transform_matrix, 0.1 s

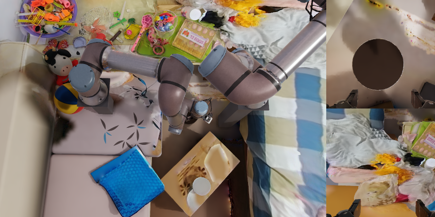R 374 -487 1100, 47 -1 -88, 0 100 -1, 88. L -24 -162 294, 8 0 -100, 47 -88 3, 87. Camera -435 43 2004, 26 1 -97, 2 -100 0
right matrix: -0.882 -0.002 0.471 0.374 -0.008 1.000 -0.011 -0.487 -0.471 -0.013 -0.882 1.100; gripper: 0.088
left matrix: 0.880 0.468 0.079 -0.024 0.469 -0.883 0.003 -0.162 0.072 0.034 -0.997 0.294; gripper: 0.087

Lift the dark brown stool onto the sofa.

left matrix: 0.934 0.346 0.083 -0.060 0.346 -0.938 0.019 -0.129 0.085 0.011 -0.996 0.246
